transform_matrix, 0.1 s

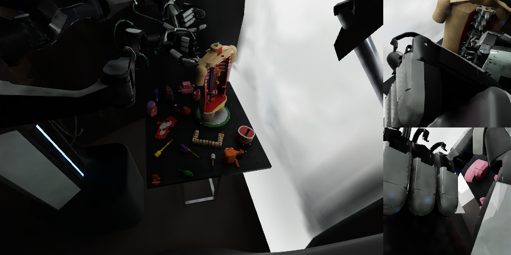R 511 94 229, 33 -47 -82, -80 -61 2, 9, tips 52 95 71, 53 61 75, 28 80 14, 41 79 -2, 54 79 -14. L 593 298 299, 86 -8 -51, -20 -96 -18, 59, tips 38 -116 76, 38 -32 79, 23 -73 15, 37 -72 0, 53 -72 -12. Camera 352 -564 630, 14 64 -76, 97 -23 -2
right matrix: 0.506 -0.796 0.333 0.511 -0.642 -0.605 -0.471 0.094 0.576 0.025 -0.817 0.229; gripper: 0.009; thumb: 0.052 0.095 0.071; index: 0.053 0.061 0.075; middle: 0.028 0.080 0.014; ring: 0.041 0.079 -0.002; little: 0.054 0.079 -0.014
left matrix: 0.474 -0.200 0.857 0.593 -0.259 -0.963 -0.081 0.298 0.841 -0.184 -0.508 0.299; gripper: 0.059; thumb: 0.038 -0.116 0.076; index: 0.038 -0.032 0.079; middle: 0.023 -0.073 0.015; ring: 0.037 -0.072 0.000; little: 0.053 -0.072 -0.012

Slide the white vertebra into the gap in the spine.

right matrix: 0.501 -0.795 0.342 0.516 -0.641 -0.607 -0.470 0.091 0.581 0.016 -0.814 0.233; gripper: 0.000
left matrix: 0.474 -0.199 0.858 0.593 -0.261 -0.962 -0.079 0.298 0.841 -0.186 -0.508 0.298; gripper: 0.057
